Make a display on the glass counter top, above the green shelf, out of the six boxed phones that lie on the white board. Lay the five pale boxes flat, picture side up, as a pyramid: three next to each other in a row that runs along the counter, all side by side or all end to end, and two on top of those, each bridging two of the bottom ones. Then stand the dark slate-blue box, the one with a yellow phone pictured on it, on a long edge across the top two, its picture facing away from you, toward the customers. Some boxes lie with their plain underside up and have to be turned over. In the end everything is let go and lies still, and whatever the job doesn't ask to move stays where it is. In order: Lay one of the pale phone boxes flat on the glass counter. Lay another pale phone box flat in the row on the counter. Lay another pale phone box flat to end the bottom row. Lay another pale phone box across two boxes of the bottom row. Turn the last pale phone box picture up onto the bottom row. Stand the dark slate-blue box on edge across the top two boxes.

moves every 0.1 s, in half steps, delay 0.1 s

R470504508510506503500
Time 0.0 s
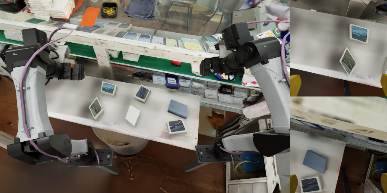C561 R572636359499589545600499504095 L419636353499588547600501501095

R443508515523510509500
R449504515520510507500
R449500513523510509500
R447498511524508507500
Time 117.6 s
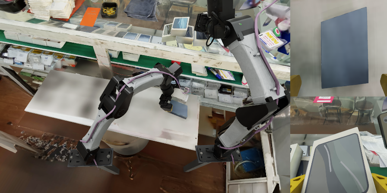C561 R565610401518549585598499479064 L537700354539591483459501409094

R498500504 L489494491
L489494491
R494516506498500500490 L504510492500498500500
R492532508494500500490 L516526495502498498500
R491548513490500499490 L517542489
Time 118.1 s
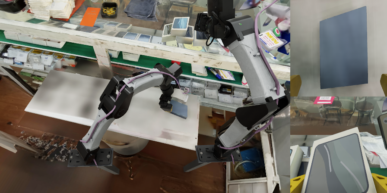C561 R565610401518549585598499479064 L537701353539591483459500409094

R487560513488500499490 L517548489500500500500
R487564511490500499490 L507554486496500504500
R486564507492500500490 L501550488494500506500
R488560503 L495536490496498506500
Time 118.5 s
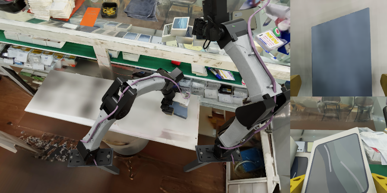C561 R564620403520555581598495480064 L539708351539590483458501409094

R490550497 L496520494496498506500
R491554488 L496512496
R493564484492498500490 L498508498
R493560486488498499490 L496508498498498504460
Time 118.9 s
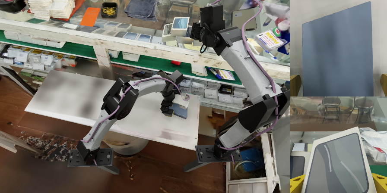C561 R564622404519549585598500478064 L539710351538591482458500409094

R493558486484498497490 L498506498498498504460
R493558486480498495490 L498506498498500504476
R493558486480498495490 L496506496498500504484
R493558486480498495490 L498506496498500504484
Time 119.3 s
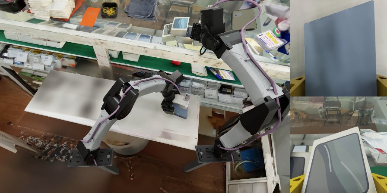C561 R564622404519547586597501478064 L539710351539591483458500409068

R491558486480498495490 L498506496498500504484
R491558486480498495514 L496506496
R493558486480498495512 L496506496
R493558486480498495510 L496506496
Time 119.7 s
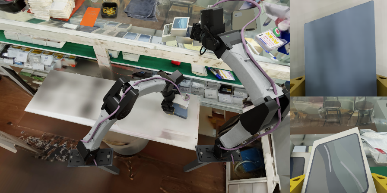C561 R564622404520547586597501477070 L539710351539591483458500409068

R491562484478496495500 L496506496
R489564485476494495500 L496506496
R489564485476494495500 L498506496
R489562483476494495500 L496506496
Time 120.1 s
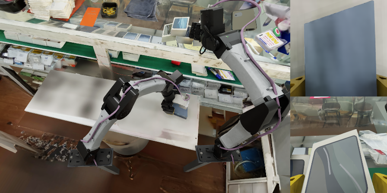C561 R565621404520546587597501477076 L539710351539591483458500409068

R489562483476494495500 L496506496
R493550488479494511500 L490482493496498506490
R496536494483494527500 L483458489495496510490
R492528498486492535509 L494432498500492504490
R492518498488492539509 L508406508510490495490
R486512497490490539505 L527384518519488485490
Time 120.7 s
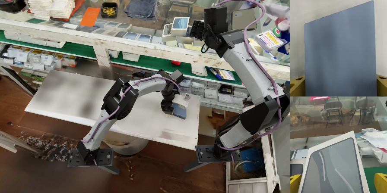C561 R567620406516546587596513476084 L537709350534592482460497408068

R482520493488488533500 L533378522521490479490
R482520493488488535510 L528362500526490472490
R484514495488488537510 L523350479532490466490
R484508495490488541505 L516346459536490464490
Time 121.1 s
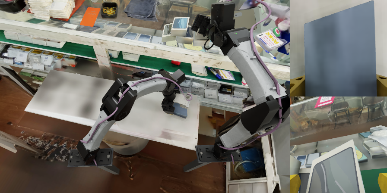C561 R567618408509546589594526477091 L537704349534593488464501407068

R481514491488488531500 L517356447536494462490
R477528487485488521500 L521372449534496458490
R475536485483488511500 L519388455532498456490
R479536483482490509500 L519388475531500450490
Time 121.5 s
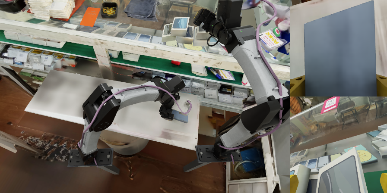C561 R567615409502543590590538479093 L534692335541591500464516408068

R481536483482490507500 L524376493533502440490
R483538483482490505500 L529362522534504430490
R483538483482490505500 L536354540534506424490
R485538483482492505500 L543366544528506434490
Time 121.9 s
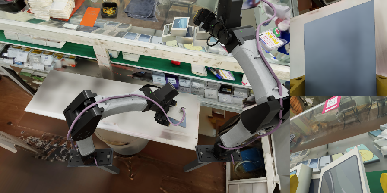C561 R567615409501543590590539480093 L531687331555584506466528410068

R485538483482492503500 L539366560528506432490
R485538483480492503500 L538362566528508428490
R485538483482492503500 L528354573530510422490
R485538483482492503500 L529358558528510432490
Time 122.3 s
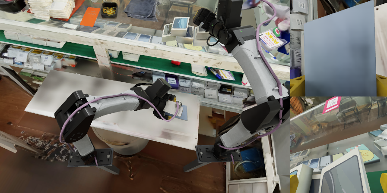C561 R567614409501543590590539480093 L531683337566574510472536411068

R485542483480492503500 L536364538529510444490
R485542483480492503500 L536354536531514440490
R485540483480492503500 L528346542534512432490
R485542483480492503500 L524354537532512436490
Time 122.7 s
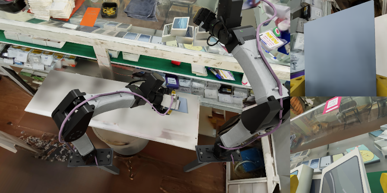C561 R567614409501543590590539480093 L532678343578562511478544413068

R485542483480492503500 L515344549536508432490
R485542483480492503500 L520350535535508442490
R485542483480492503500 L521356523531508448490
R485542483480492503500 L515348523535508444490
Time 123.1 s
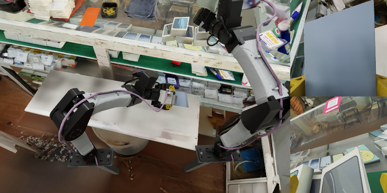C561 R566614409501543590590540480093 L532674349585551515484550415068

R487540483480492503500 L513356519533508448490
R489538485482494501500 L505348526535506442490
R493532488486496499500 L507354524533506448490
R495526490488498499500 L507356520533506450490
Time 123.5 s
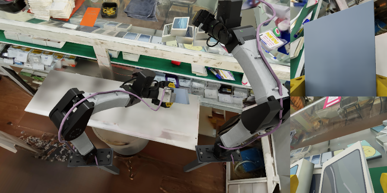C561 R565616408498546589589541481093 L532671351589544516488554417068

R497524490490498499500 L503352518535506448490
R497524490490498499500 L499352518537504444490
R498524492490498499500 L493352518537504444490
R498524492490498499500 L497356516537504450490
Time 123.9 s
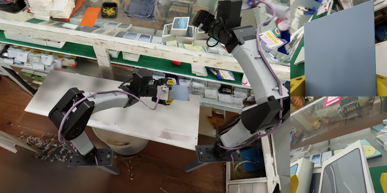C561 R565616408498546589589541481093 L532668353592534517494558418068

R498524492490498499500 L497356512537504450490
R498524492490498499500 L495362510537502450490
R498524492490498497500 L490368509535502452490
R500524492490498497500 L490374509534502456490
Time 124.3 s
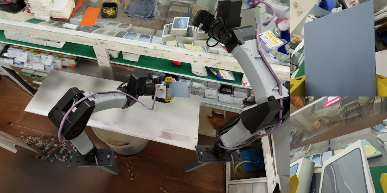C561 R565616408497547588589541481093 L531663354596522519501562421068

R500522492490498497500 L491376511534502456490
R500520494492498498500 L490380509534500456490
R500518494492498498500 L488392507532500460490
R500516494494500498500 L490404509530500464490
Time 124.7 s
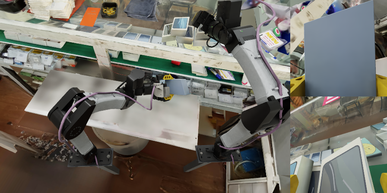C561 R565617407497547588589541481093 L531659355597513520507564424068

R500516494494500498500 L490410509528500468490
R500516494494500498500 L492414508526500472490
R500516494494500496500 L492414506525500475490
R500518494494500496500 L492414506525500475490
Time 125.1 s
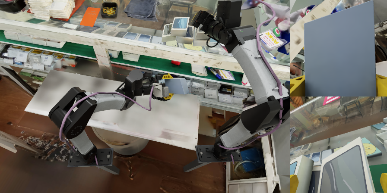C561 R565617407497548588589541481093 L530659355597510520509565425068

R502516494494500498500 L492414506525500475490
R502516496494500498500 L492414506525500477490
R502516496494500498500 L492418506523500477490
R502516494494500496500 L492418506523500477490
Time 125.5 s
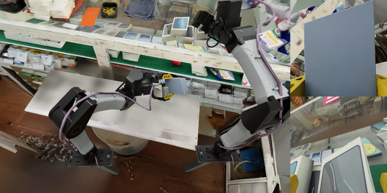C561 R565617407497548588589541481093 L530658355597510520509565425068

R502516494494500496500 L492418506523500477490
R500516494494500498500 L492418506525500477490
R500516494494500498500 L492418506525498477490
R500516494494500498500 L492418508525498477490
R502516494494500496500 L492418508525498477490
R502516494494500496500 L492418508523498477490
R502516496494500498500 L492418508525498477490
R502516496494500498500 L492418508525498477490
R502516496494500498500 L492418508525498477490
R500516496494500498500 L492418508525498477490
R500516496494500498500 L492418508525498477490
R500514496 L492420506523498479490
R500512496 L496426502521500481490
R500512498 L498434498519500483490
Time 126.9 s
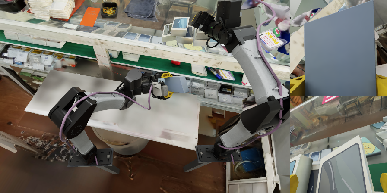C561 R565618407497548587589540481093 L530656356597507521511567426068

R500512498 L498438498517502483490
R500510498 L498438498517502485490
R500510498 L498440498517502485490
R500510498 L500442498515500485490
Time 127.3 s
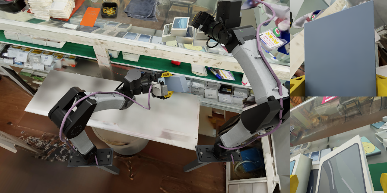C561 R565618407497549587589540481093 L530655356598505521512567427068

R500510498 L500442498515500485490
R498504506496502498500 L500442498515500485490
R497498514496506498500 L500444498515500485490
R483496519496506498500 L500444498517500487490
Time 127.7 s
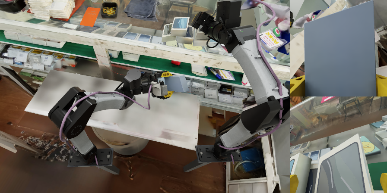C561 R565618407497549587589540480093 L530655356598505521512567427068

R473502520498506498500 L500444498517500487490
R461516516496504496500 L500444498515500487490
R459520514494504496500 L500444498515500487490
R451516517 L500444498515500487490
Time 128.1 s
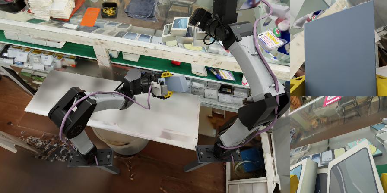C561 R563616409500548587589539478093 L530655356598505521512567427068

R439516517496496500500 L500444498515500487490
R437514516496494502500 L500444498515500487490
R441510513498492502500 L500446498515500487490
R453508513498492502500 L500450498513500489490
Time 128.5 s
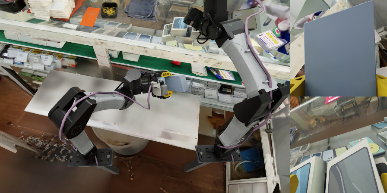C561 R556616411501550587590538477093 L530653356598503521513568428068

R467510510498494502500 L500462500512500491490
R473500480492486498500 L500476500508500494490
R473490451486478495500 L500484502506500496490
R472480427488468493500 L502488502
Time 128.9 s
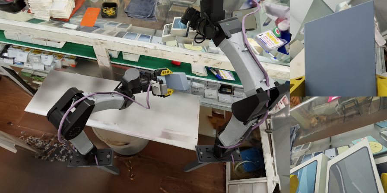C561 R554616410500551586590538478093 L530650356598499521515570431068

R473470409492462494500 L502490502
R476464401496460494500 L500492502
R482482399496462492500 L500492502
R486510403489462489500 L502492502
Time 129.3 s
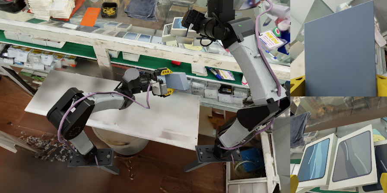C561 R552610398487552584592537491093 L530649356598499520515571431068

R487538405483462485500 L502492502
R487542407483462485500 L500492502
R487540405485462487500 L500492502
R488534402485462487500 L500492502
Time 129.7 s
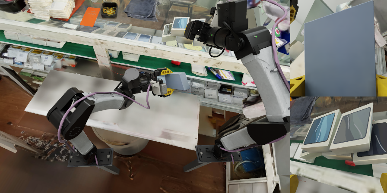C561 R552612383477557579594533504093 L530649356598498520515571431068

R490524430489472491500 L500492502
R490522430489472491491 L502492502
R490530426487470489491 L500492502
R491536410485466487495 L500492502
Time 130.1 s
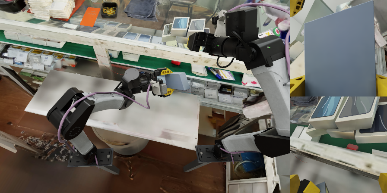C561 R551613370468561572594530516085 L530649356598498520516571431068

R492528428489472491500 L500494502
R494524424489472491495 L502494502
R493526420489470491495 L500494502
R493532412487468489500 L500494502
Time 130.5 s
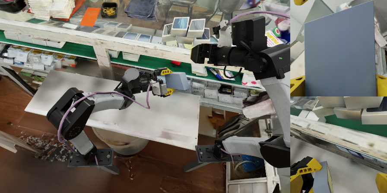C561 R551614360462563567592529525082 L530649356598498520516571431068

R489514410498466492500 L500494502
R485494415508468498500 L502494502
R466510436508468500500 L500494502
R453532457504470498500 L500494502
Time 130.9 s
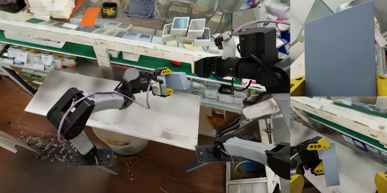C561 R550613344452562562587527540081 L530649356598498520516571431068

R457540484500478496500 L500496502
R462538506500486496500 L500496502
R469534520500492498500 L500496502
R471534522500494498500 L500496502
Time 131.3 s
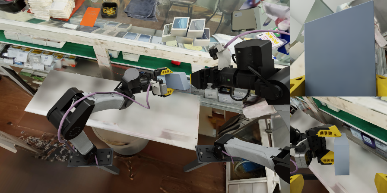C561 R546619341448563557584527547081 L530649356598498520516571431068

R475530521500494498500 L500496502
R477522517 L500496502
R481520515500496498500 L500496502
R482518509500496496500
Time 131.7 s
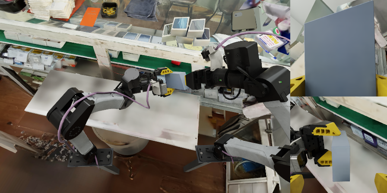C561 R543624343448566555584527547081 L530648356598498520516571432068

R484518509498496496500
R484524509498496496500
R487528511496496496500
R488524509498498496500
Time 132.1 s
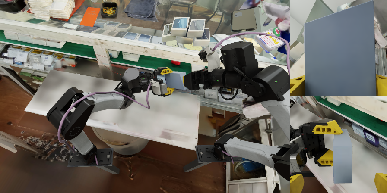C561 R542627343448567553584526548081 L530648356598498520516571432068

R490514509
R490510509
R490508509
R490508507
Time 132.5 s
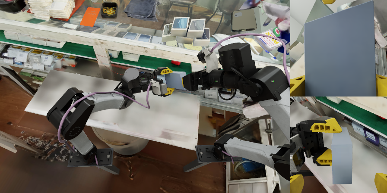C561 R542627343448568553584526548081 L530648356598498520516571432068

R490508507
R492508506
R492508508
R492508508
R492508508
R492508506
R492508508
R494508506
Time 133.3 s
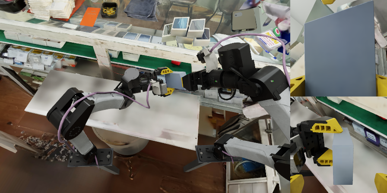C561 R541627344448567552583526549081 L530648356598498520516571432068

R496508506
R496508504
R496506504
R496506504
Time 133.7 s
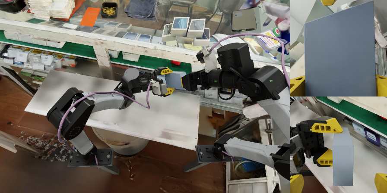C561 R541628344448568552583526549081 L530648356598498520516571432068

R496504504
R496504504
R496504504
R496504504
R496504504
R496504504
R498504504
R500504502
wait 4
R497504512502502502500
R493508524506504506500
